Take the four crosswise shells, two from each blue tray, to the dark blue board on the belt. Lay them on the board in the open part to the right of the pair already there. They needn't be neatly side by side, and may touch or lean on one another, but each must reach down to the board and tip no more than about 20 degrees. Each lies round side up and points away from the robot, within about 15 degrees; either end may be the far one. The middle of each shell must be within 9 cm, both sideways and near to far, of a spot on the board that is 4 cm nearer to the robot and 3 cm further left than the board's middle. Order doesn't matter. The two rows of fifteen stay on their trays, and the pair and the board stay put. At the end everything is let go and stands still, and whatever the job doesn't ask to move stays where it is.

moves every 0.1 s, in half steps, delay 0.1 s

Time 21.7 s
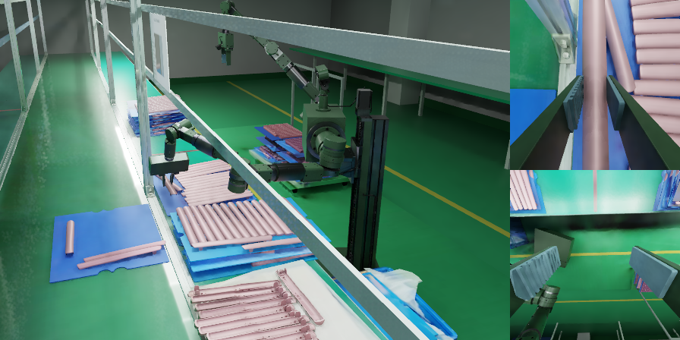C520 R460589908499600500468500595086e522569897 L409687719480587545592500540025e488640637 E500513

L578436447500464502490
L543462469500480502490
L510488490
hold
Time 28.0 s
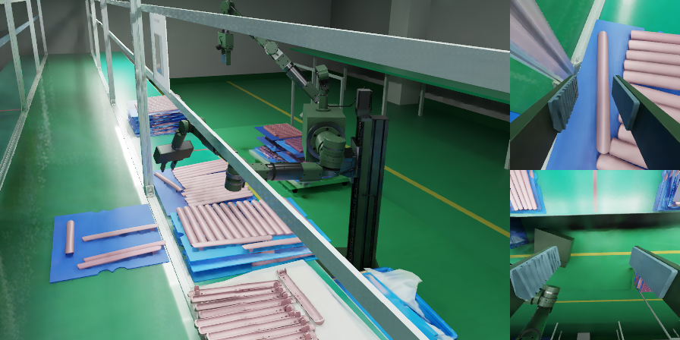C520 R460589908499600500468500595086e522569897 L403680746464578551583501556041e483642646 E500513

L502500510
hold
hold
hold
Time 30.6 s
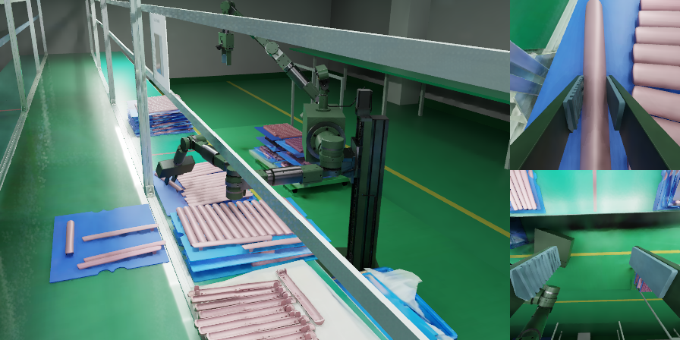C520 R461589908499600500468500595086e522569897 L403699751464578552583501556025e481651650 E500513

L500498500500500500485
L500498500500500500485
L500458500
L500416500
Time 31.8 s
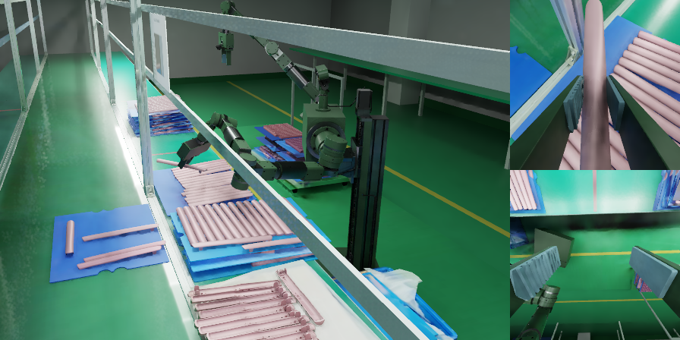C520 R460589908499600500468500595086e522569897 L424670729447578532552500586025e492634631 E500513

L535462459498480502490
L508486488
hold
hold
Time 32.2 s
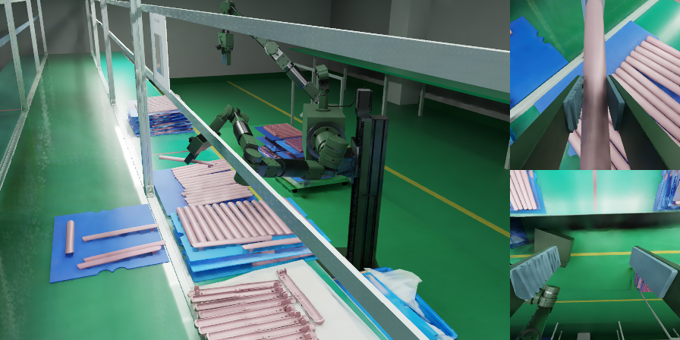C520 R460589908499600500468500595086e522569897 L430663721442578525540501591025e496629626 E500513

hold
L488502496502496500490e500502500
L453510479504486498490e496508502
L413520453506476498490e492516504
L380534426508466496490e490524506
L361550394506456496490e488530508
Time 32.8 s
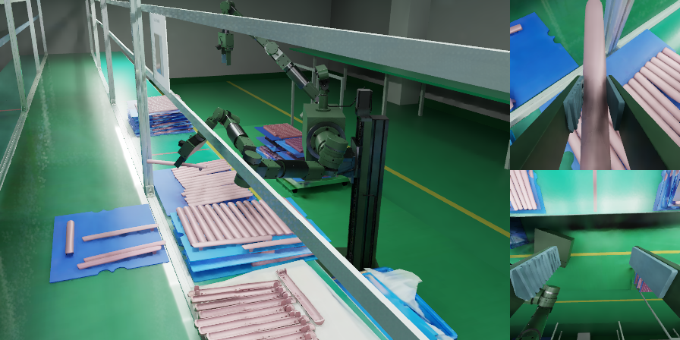C520 R460589908499600500468500595086e522569897 L416666713440578520528497596025e496632627 E500513

L356564366504452498490e488534510
L363574344500452498490e488536510
L383580331496452498490e488534512
L407576331494456500490e490532510
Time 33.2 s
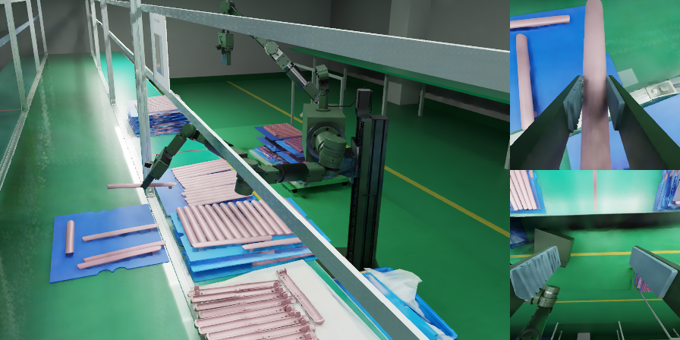C520 R460589908499600500468500595086e522569897 L387680683438578499493495600025e493638629 E500513

L433566346492462500490e492528508
L458550379492472500490e494522508
L478528429494484500490e496514504
L493510472498494500490e498506502
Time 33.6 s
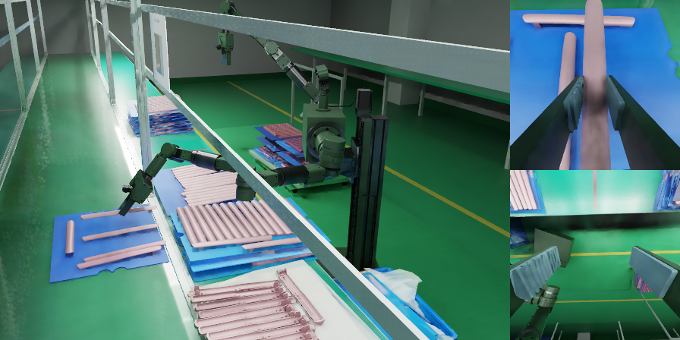C520 R460589908499600500468500595086e522569897 L375692654440578480468500595025e492643630 E500513

L498502494
hold
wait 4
L500512502
L500524500
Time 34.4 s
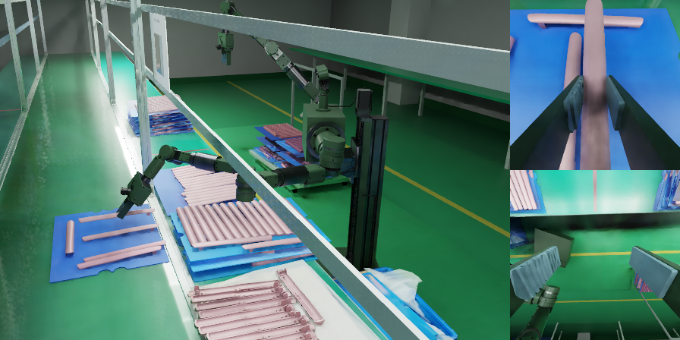C520 R460589908499600500468500595086e522569897 L374693652441578479467500594025e492644630 E500513

L502528500
L502528500
L500528498
L500518500
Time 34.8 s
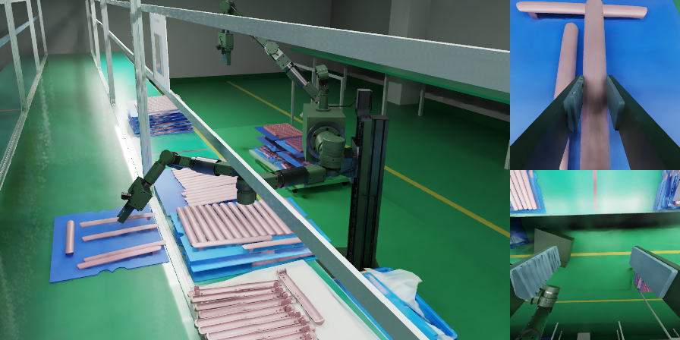C520 R460589908499600500468500595086e522569897 L374698653440578479467500595025e492647630 E500513

L500514500
L500518500
L500516500
L500510500
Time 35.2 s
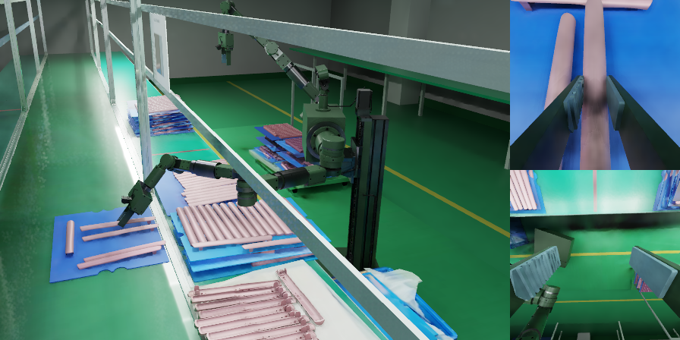C520 R460589908499600500468500595086e522569897 L374702653440578479468500595025e492649630 E500513

L500504500500500500514
L500500500500500500509
hold
hold
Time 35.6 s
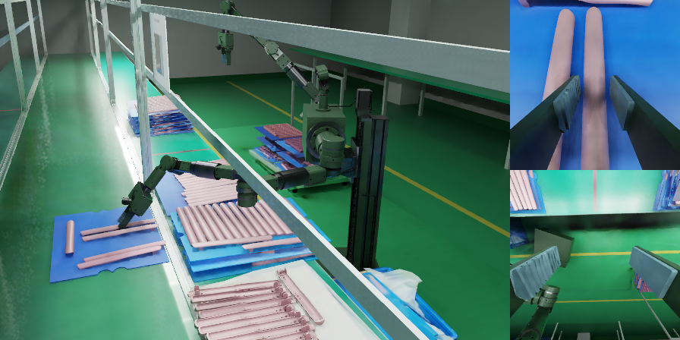C520 R460589908499600500468500595086e522569897 L374703653440578479468500595035e492649630 E500513

hold
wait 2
L500468500
L500436500
L536428487500500500507
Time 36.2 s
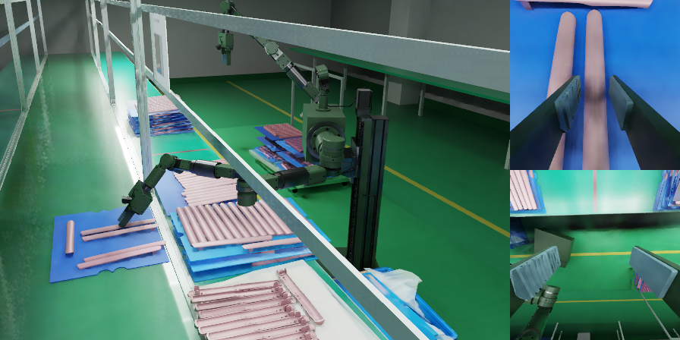C520 R460589908499600500468500595086e522569897 L374699653441578479468501595034e492648629 E500513

L573436474500500500507
L549464476
L514488490
hold
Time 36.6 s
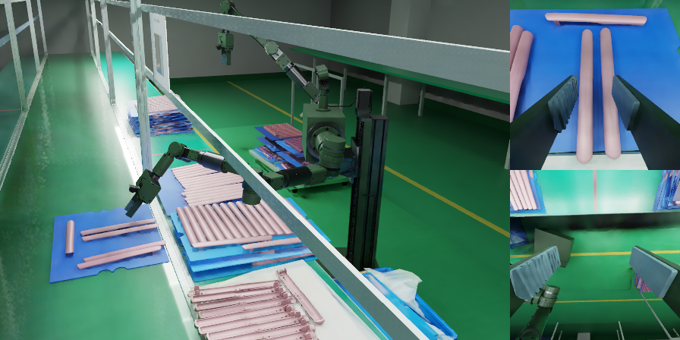C520 R460589908499600500468500595086e522569897 L383689649441578479467501594041e498643622 E500513

hold
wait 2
L506498494e504500494
L523492473504498498500e519500477
L549484447508496496500e541500455
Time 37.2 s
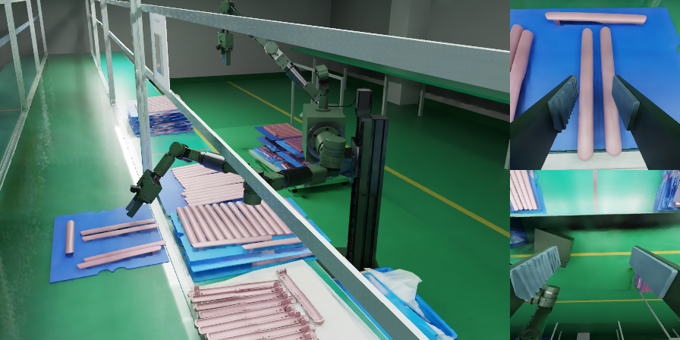C520 R460589908499600500468500595086e522569897 L385689648441578480467500595041e500643620 E500513

L576478424510494494500e566502434
L601470409510494494500e588504421
L625464398510496494500e611508412
L648458391512496494500e633512412
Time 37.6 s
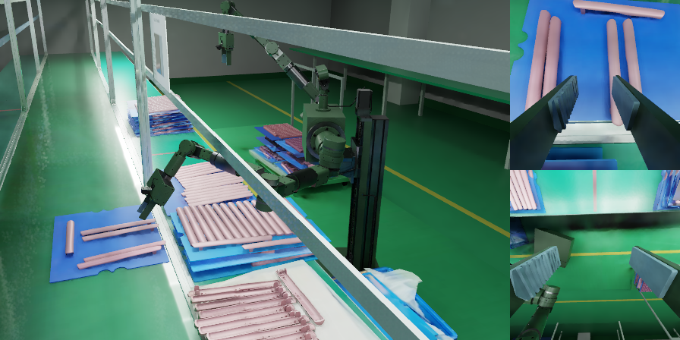C520 R461589908499600500468500595086e522569897 L402684633445582483465495593041e514645608 E500513

L669456394512496496500e651518419
L687458402508498496500e666524428
L699462413e676528446
L706470425e683534464
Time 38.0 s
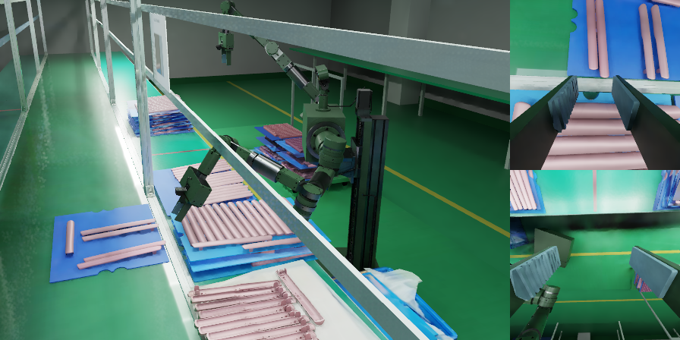C520 R460589908499600500468500595086e522569897 L439675613448585488464491593041e546649592 E500513

L708480441500498498500e680540482
L703488457498498498500e670544500
L689498474494498496500e659540515
L672512486492498494500e641536525
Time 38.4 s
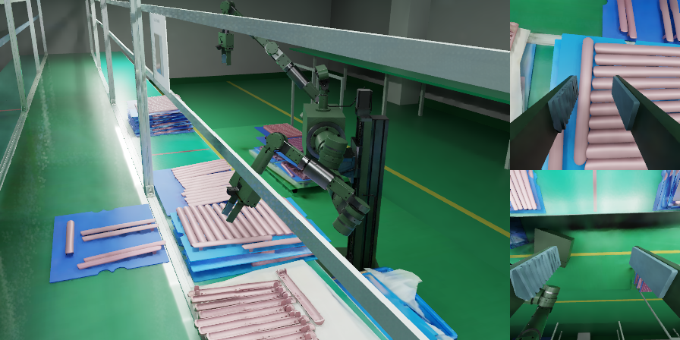C520 R460589908499600500468500595086e522569897 L482671602449585487463492593041e582657589 E500513

L648514497492498494500e621536532
L620514502494498496500e597530533
L586512503496498496500e569522528
L550508503e538512517
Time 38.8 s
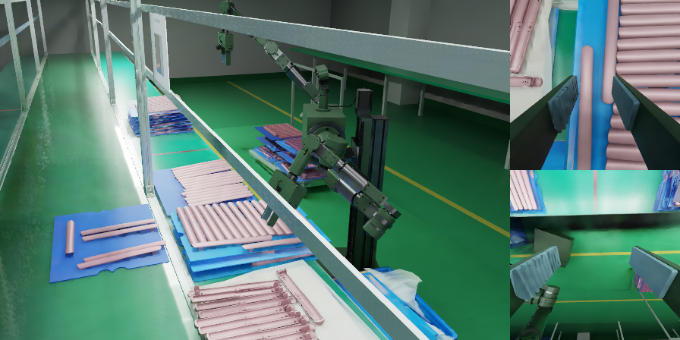C520 R460589908499600500468500595086e522569897 L511675601453587482461499592041e606664595 E500513

L518502502e512504506
hold
hold
hold
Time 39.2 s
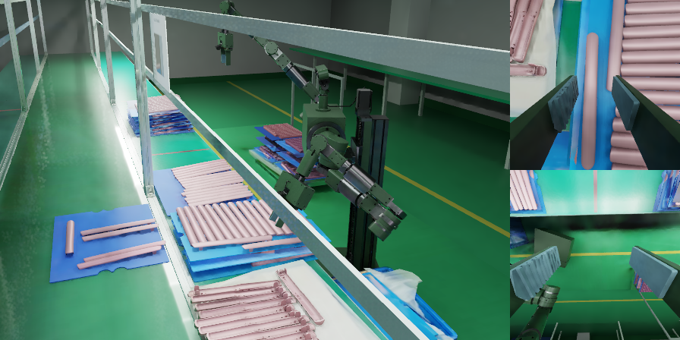C520 R460589907499600500468500595086e522569897 L516675602454587481461500592041e611665597 E500513

hold
L504510500
L510522500498502500500
L514526498
L514524498
L510520498
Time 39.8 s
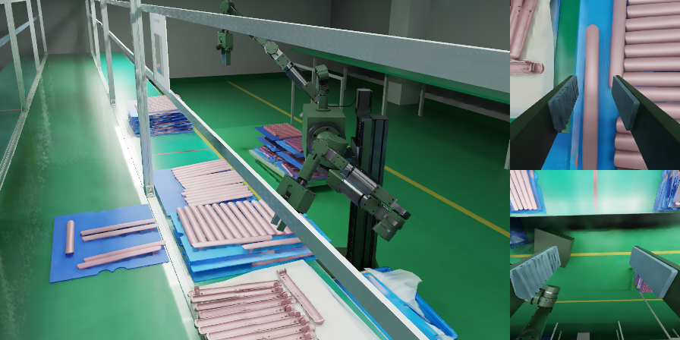C520 R460589908499600500468500595086e522569897 L517679602454587481462501593041e615667599 E500513

L506522500500502500500
L506526500
L506528498500502500500
L506528498
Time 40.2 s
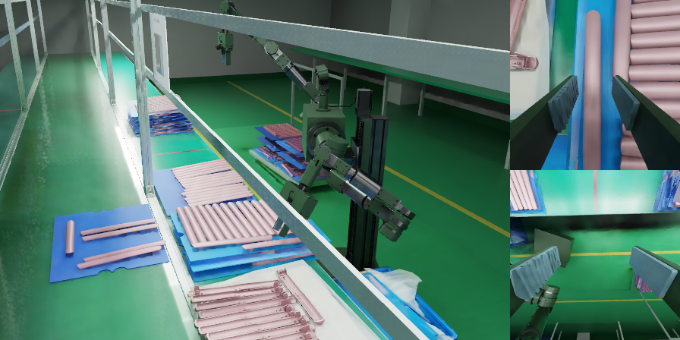C520 R460589908499600500468500595086e522569897 L519685602454587481463501593041e620669602 E500513

L504518500
L502518500
L500524500
L500518500
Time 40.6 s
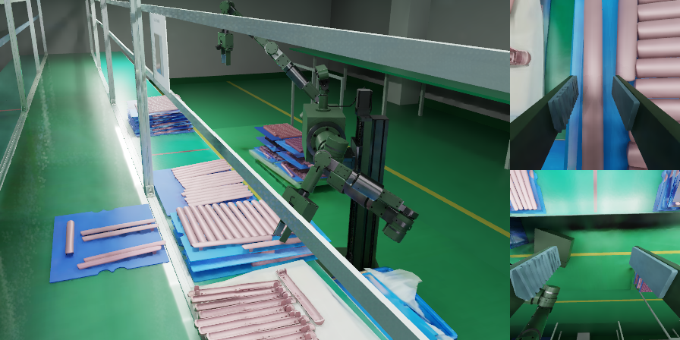C520 R460589908499600500468500595086e522569897 L519689601454587481464501593041e623670605 E500513

L500512500
L500514500
L500512500
L500508498
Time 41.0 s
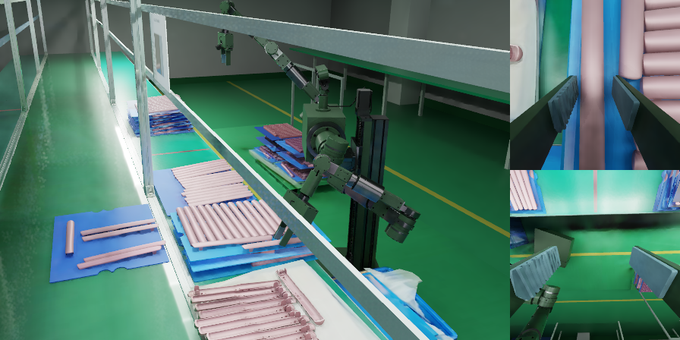C520 R460589908499600500468500595086e522569897 L519693602454587481464501593041e625671606 E500513

L500504498500502500469e508490502
L500500500500502500469e506490502
L502500500500500500483
L500500500500500500485
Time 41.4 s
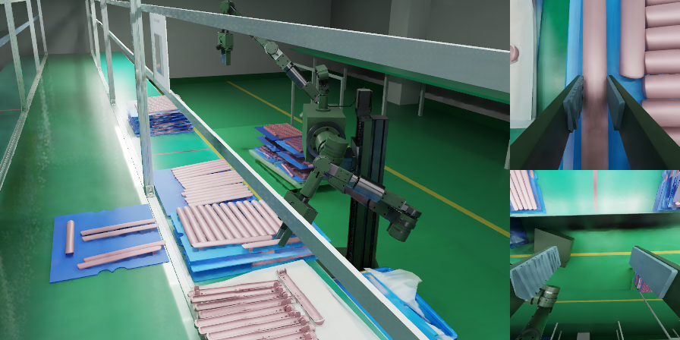C520 R460589908499600500468500595086e522569897 L519694602453587482465501594025e625670606 E500513

L500500500500500500485
L500500500500500500485
L500456500
L500414500
L458418495
L420436490
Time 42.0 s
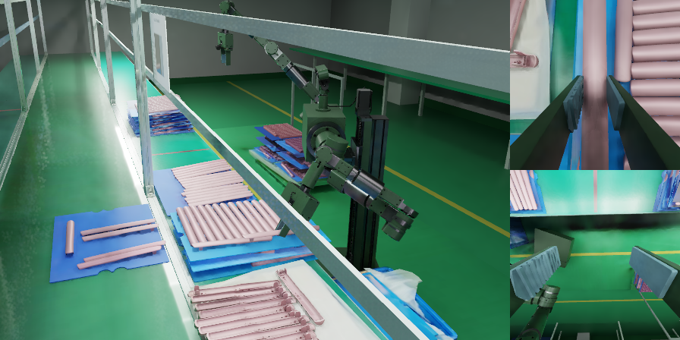C520 R460589907499600500468500595086e522569897 L518683601453586482464500593025e620668603 E500513

L446468495
L484492500
hold
hold
